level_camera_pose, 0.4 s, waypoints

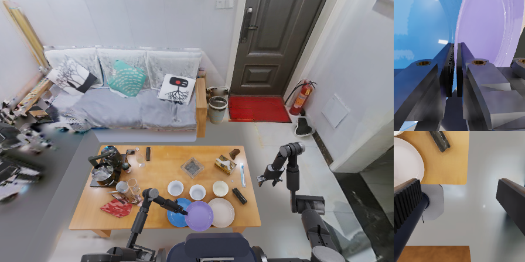R 436 1054 512, 2 100 -4, 100 -2 4, 75. L -57 1362 446, 69 71 -11, 71 -70 -11, 3. Camera 1423, 1 74 67, 100 -2 0
R609764378502600496600498504075 L486840362569571489571430489003

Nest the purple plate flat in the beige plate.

L495833363568572489571431490000
